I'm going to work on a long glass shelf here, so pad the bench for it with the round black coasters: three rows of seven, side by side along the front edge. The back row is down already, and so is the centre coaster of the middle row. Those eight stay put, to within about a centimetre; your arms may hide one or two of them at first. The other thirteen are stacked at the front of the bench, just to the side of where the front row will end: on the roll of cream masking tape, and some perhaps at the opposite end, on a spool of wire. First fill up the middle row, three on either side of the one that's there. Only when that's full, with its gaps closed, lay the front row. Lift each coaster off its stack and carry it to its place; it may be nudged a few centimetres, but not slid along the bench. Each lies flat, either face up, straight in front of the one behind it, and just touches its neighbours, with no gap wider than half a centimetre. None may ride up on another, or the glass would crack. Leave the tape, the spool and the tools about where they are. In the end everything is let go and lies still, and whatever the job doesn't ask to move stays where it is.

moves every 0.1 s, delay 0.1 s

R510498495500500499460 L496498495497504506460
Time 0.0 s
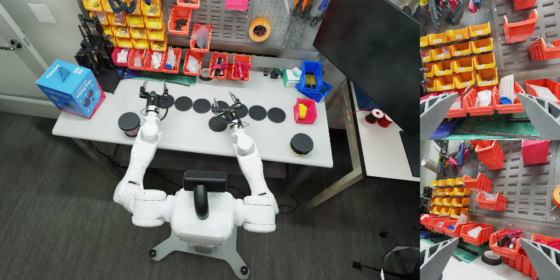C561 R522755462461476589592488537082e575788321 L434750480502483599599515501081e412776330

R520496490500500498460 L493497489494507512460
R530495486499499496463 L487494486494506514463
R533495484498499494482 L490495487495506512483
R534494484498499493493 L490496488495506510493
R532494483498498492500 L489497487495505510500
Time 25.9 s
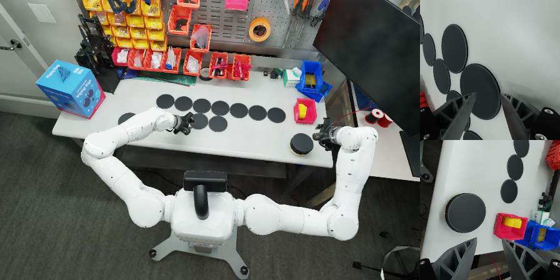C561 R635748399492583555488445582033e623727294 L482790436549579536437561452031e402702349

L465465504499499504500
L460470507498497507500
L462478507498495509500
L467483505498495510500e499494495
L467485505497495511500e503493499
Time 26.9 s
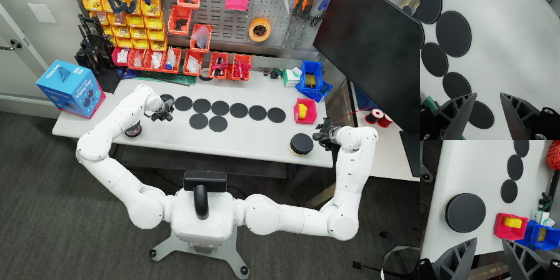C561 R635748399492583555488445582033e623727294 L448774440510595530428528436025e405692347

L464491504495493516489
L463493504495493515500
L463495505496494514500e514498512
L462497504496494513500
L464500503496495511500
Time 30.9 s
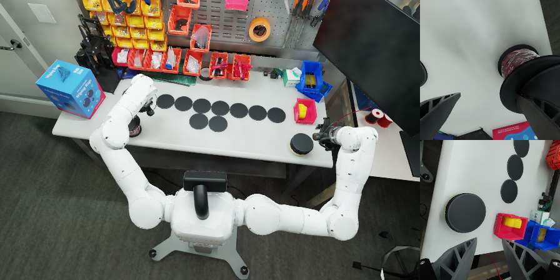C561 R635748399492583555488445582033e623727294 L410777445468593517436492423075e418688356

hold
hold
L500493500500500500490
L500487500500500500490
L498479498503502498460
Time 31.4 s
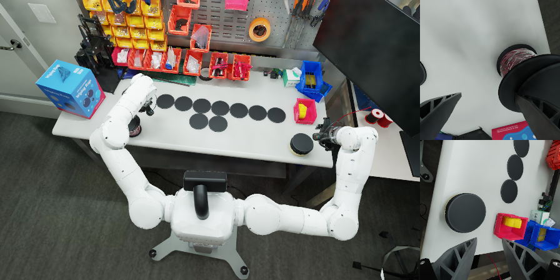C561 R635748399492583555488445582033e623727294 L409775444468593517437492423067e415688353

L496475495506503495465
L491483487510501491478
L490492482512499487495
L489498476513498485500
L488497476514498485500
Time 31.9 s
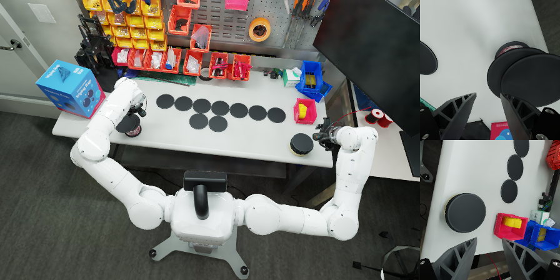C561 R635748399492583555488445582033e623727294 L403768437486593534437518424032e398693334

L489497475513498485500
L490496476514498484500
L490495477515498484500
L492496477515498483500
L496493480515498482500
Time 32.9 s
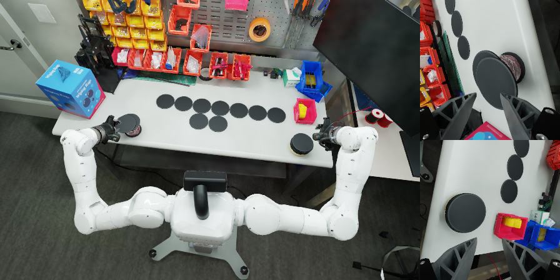C561 R635748399492583555488445582033e623727294 L390766415525565571468575442032e391759299

L493519490511497488500e520520471
L497520498508498490500e513509476
L500521504502499495500
L504517512
L507508515
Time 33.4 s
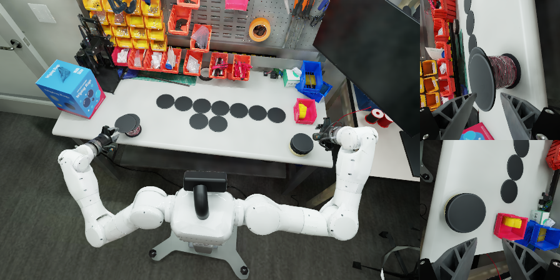C561 R635748399492583555488445582033e623727294 L389776416531553579481585450032e397768291

L506507513
L503502508
L501499504e497495498
L499488501501500500493e493490497
L499482499500500501493
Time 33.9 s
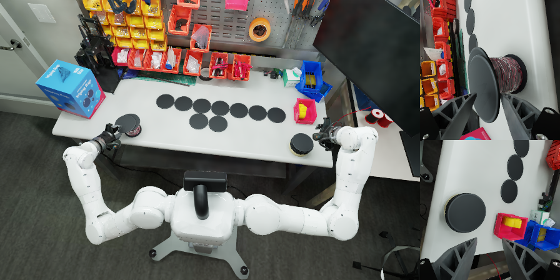C561 R635748399492583555488445582032e623727294 L391776418532553579481585451029e396767293

L500476502500500501489
L502475505500500501492
L502478507501500500488
L502480507501500500491
L501487505500500500484e493489502
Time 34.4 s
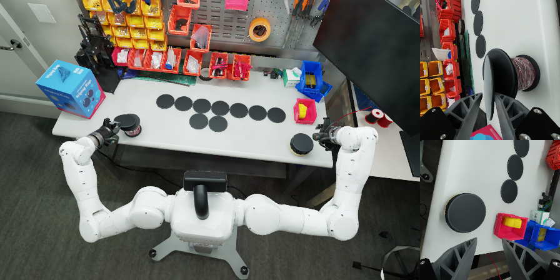C561 R635748399492583555488445582032e623727294 L391765420531553579481585450012e392762294

L500491502500500501488e494491499
L499485500
L500474500
L500479501
L499490501
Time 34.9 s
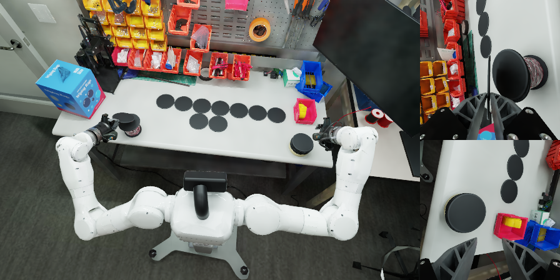C561 R635748399492583555488445582032e623727294 L391758421531553579481584450004e390758295

L500498501
L500498501
L500498501
L500498500
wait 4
L514500506500502500496
L528500512499503500496
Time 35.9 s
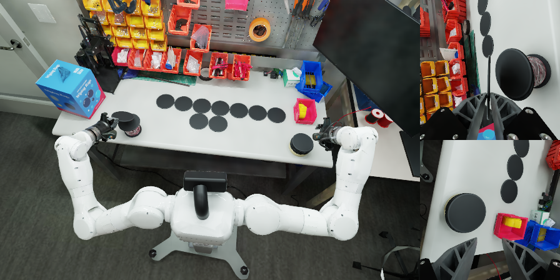C561 R635748399492583555488445582032e623727294 L393757421531553579481585451004e389756296

L532501513499504501496
L532502513498506502496
L534503513497508502496e488474507
L534502513497508503496e487469509
L532508512496509504496
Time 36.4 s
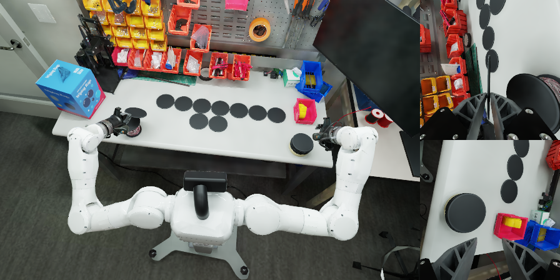C561 R635748399492583555488445582032e623727294 L410756428538556574474583451004e385747301

L534510513495511503496
L532509513495511503496
L530511513495511504496
L530514512495512504496
L528517511495511504496
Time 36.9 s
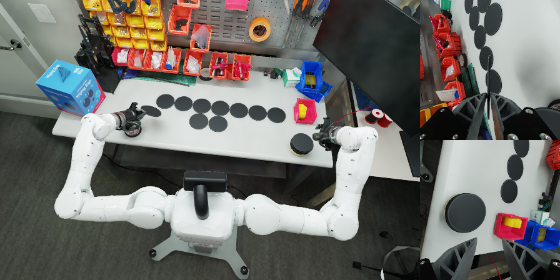C561 R635748399492583555488445582032e623727294 L428759434549562561460579453004e382726311

L526522510495510504496
L527524510495510504496
L526524509494510504496
L526525510495508503496e514482535
L527524511497507503496e513491533
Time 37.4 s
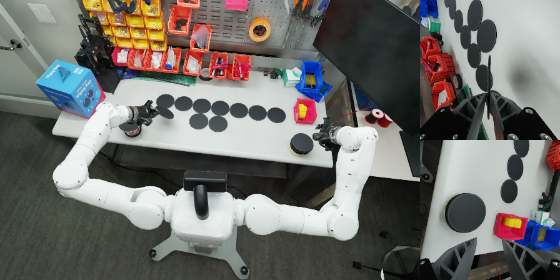C561 R635748399492583555488445582032e623727293 L442768440555568548448573456004e387704326

L528524510497507502496
L527523510498505502496
L526523511498502501496
L523522509
L521520508
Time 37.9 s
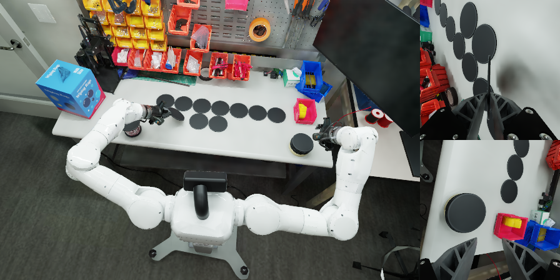C561 R635748399492583555488445582032e623727293 L456778445557570543444571457004e394701338

L510516503500501500514
L501512498500501500508
L494513495499500500515
L493515494499500500508
L493520493499500500516
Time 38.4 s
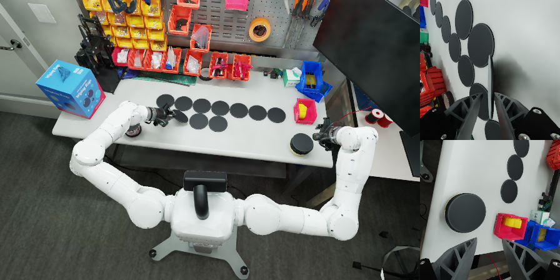C561 R635748399492583555488445582032e623727293 L457784445557570543444571458020e395702342

L494522493499500500511
L496516495499500501507
L496514497e496509499
L497514497e496510499
L496515497
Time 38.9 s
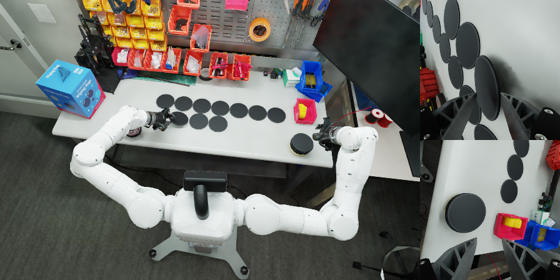C561 R635748399492583555488445582032e623727293 L455793443557571542443571458031e394706342

L498510498
L497508498
L496508498
L496506498
L494505496497499504500
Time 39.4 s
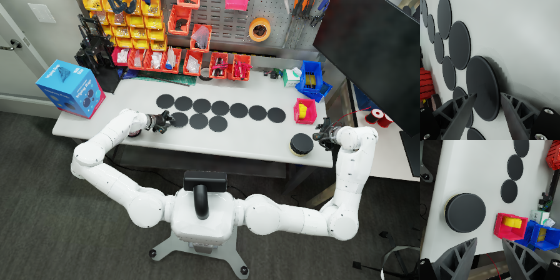C561 R635748399492583555488445582032e623727293 L455796442557571542443571458031e394707342

L493504495494499507500
L495501495493500508500
L497500498496501505500
hold
L498501499
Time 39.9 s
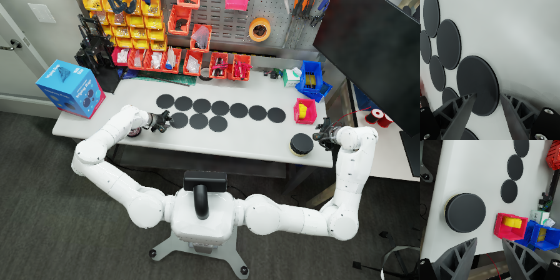C561 R635748399492583555488445582032e623727293 L453796441550578537437562453031e396704343

L499502499
L499501499
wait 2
L505499493
L510498486
L515498485
L515499489
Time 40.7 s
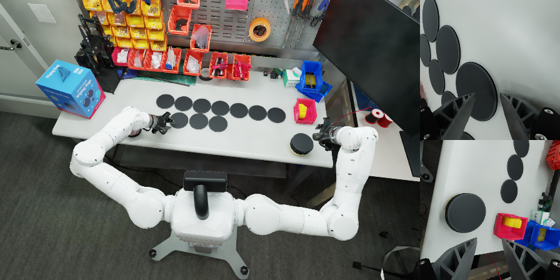C561 R635748399492583555488445582032e623727293 L456796436549579537437562453031e395704341

L511499493
L505501498
L502503501
L501503502
L501502503
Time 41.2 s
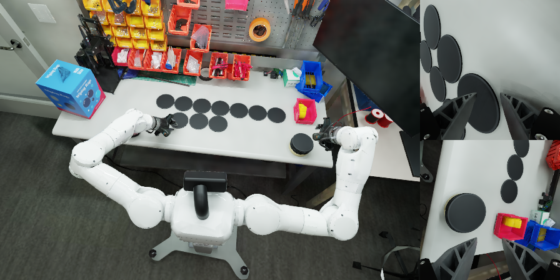C561 R635748399492583555488445582032e623727293 L458797435550579536437561453031e395704341

L501501504
L502500504
L502500503
L502500503
L502500504
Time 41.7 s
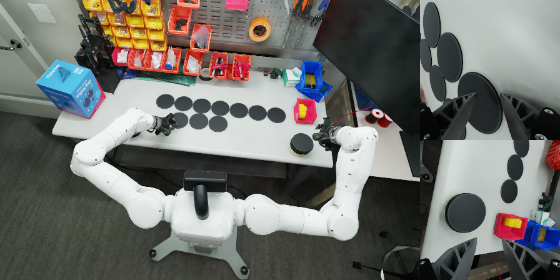C561 R635748399492583555488445582032e623727293 L459797437549579537437562453031e396704343

L503500504
L503500504
L502500504
L502500504
L502500504
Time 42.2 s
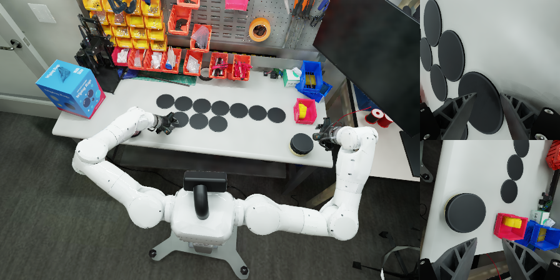C561 R635748399492583555488445582032e623727293 L460797439549579537437562452031e397704344

L502500502
hold
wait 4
L499496497
L497491494
L495481496
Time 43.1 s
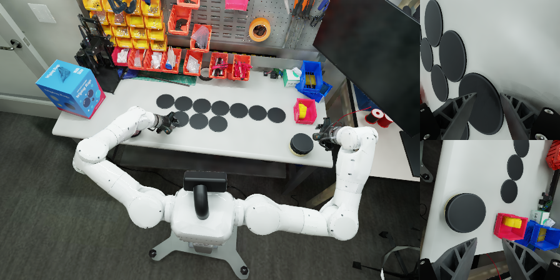C561 R635748399492583555488445582032e623727293 L460796438549579537437561453031e397702344

L495474499
L485464503498497507500
L474458504496494514500
L472460507497494516500
L471470507497494516500
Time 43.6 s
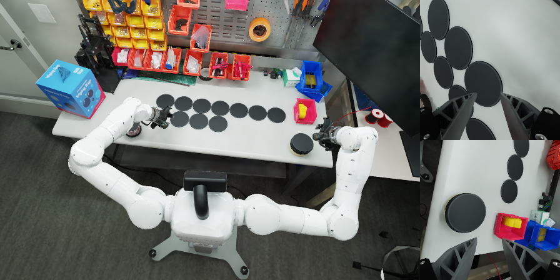C561 R635748399492583555488445582032e623727293 L451781438534587535432549445031e398695341

L469479505495493517500
L467482505495493517500e516486510
L465486506495493518482e517489513
L466489506495492518482
L467492506494493517489
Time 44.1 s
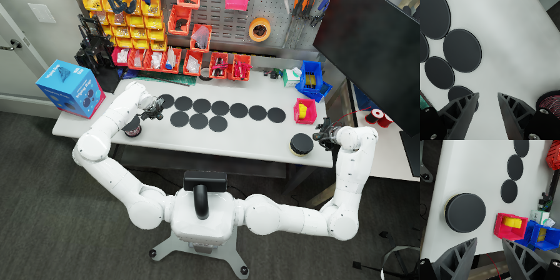C561 R635748399492583555488445582032e623727293 L434773440501596529429521433015e407688345

L464495505494493516500
L464500504495493515500
L470502503496494512500
L476502502497496509500
L480503502498497507500
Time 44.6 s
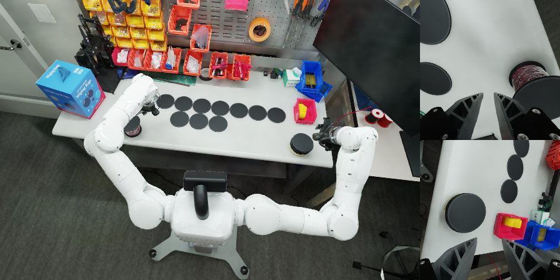C561 R635748399492583555488445582032e623727293 L419772443476595520433499426014e416685352

L484504502498498505500
L487504501499498504500
L489503501499498504500
L491503501499499503500
L491503501499499503500
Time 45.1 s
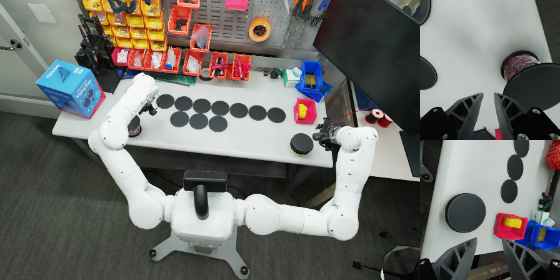C561 R635748399492583555488445582032e623727293 L414774444469593518436493424014e418687355

L493504500
L495506500
L496505500
L497503500
L498501500
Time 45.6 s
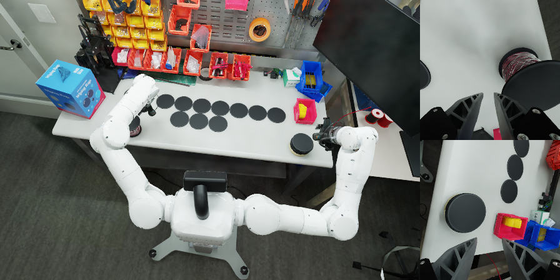C561 R635748399492583555488445582032e623727293 L412776444468593517436492424014e419687356

hold
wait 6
L499502500
L499505500
L499505499
L500503499
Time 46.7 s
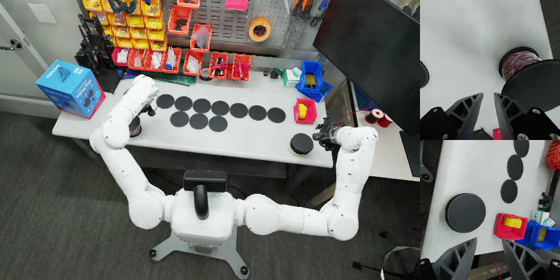C561 R635748399492583555488445582032e623727293 L411777444467593517436492423014e418688356

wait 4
L501502500
hold
hold
L500500500500500500540
L500500500500500500540
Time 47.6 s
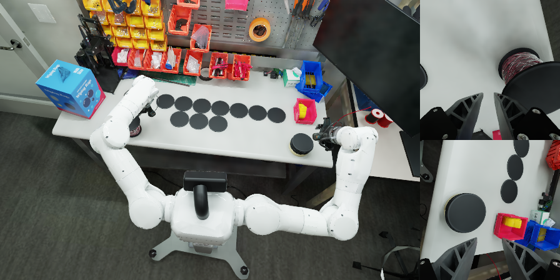C561 R635748399492583555488445582032e623727293 L411778444468593517436492423026e418688356

L500500500500500500540
L500500499500500500533
L500500499500500500520
L499500500500500500508
L499499500
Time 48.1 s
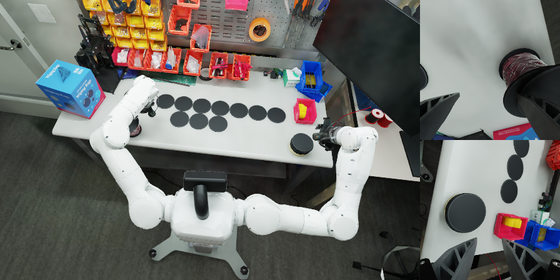C561 R635748399492583555488445582032e623727293 L411778444468593517436492423077e418688356

hold
hold
L500494500500500500491
L500487500500500500491
L498479497503502497460
L496475495506503495462
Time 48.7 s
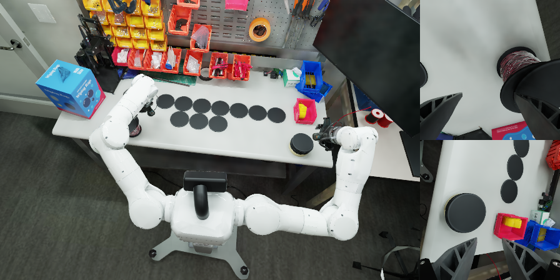C561 R635748399492583555488445582032e623727293 L411774443469593518435493424057e415687352

L492483488510501491475
L491493482512499487493
L488498476513498485500
L488497476513498485500
L489496475513498485500
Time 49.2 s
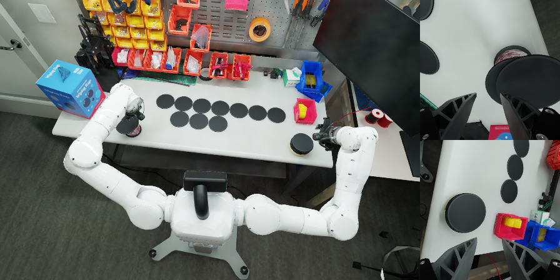C561 R635748399492583555488445582032e623727293 L404770435488592536438521425032e396695331

L489495476514497484500
L491495477515497484500
L492495478515498483500
L497493481516499482500
L494488482518498481500e522604477
